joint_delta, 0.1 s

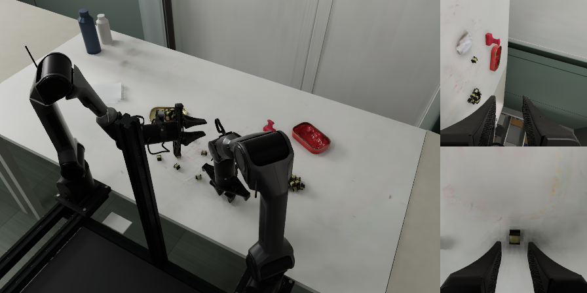R joints 52 101 -48 -7 40 69, 193 -83 20, 9 -1 -100, -21 -98 -1, 33. L joints -48 89 -16 -8 -58 -103, 275 52 162, 76 -62 -19, 27 5 96, 33. Camera -400 -388 925, 60 33 -72, 49 -87 0

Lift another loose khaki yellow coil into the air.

R500501500500500500501 L500500500500500500501
